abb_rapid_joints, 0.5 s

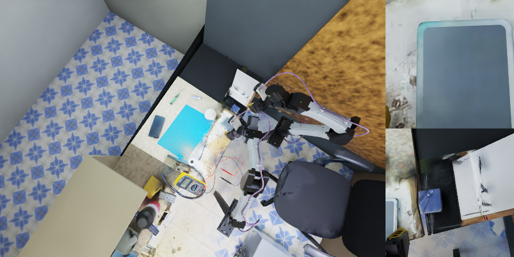R joints 2 61 58 -54 7 10, 269 -321 206, 55 -10 -83, -18 -98 0, 92. L joints -67 144 117 -46 -28 -52, 281 -162 15, 54 -6 -84, -18 -98 -5, 92. Camera 389 137 1120, 9 -14 -99, -84 -54 0
T_ROB_R: MoveAbsJ [2.2,60.5,57.6,-53.7,7.2,10.4], vmax, fine, tool0;
T_ROB_R: g_MoveTo 91.8;
T_ROB_L: MoveAbsJ [-67.4,144.1,117.1,-45.8,-28.4,-51.5], vmax, fine, tool0;
T_ROB_L: g_MoveTo 92.4;

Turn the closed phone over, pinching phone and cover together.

T_ROB_R: g_MoveTo 93.0;
T_ROB_L: MoveAbsJ [-70.0,134.7,111.9,-45.2,-34.5,-51.7], vmax, fine, tool0;
T_ROB_L: g_MoveTo 92.8;
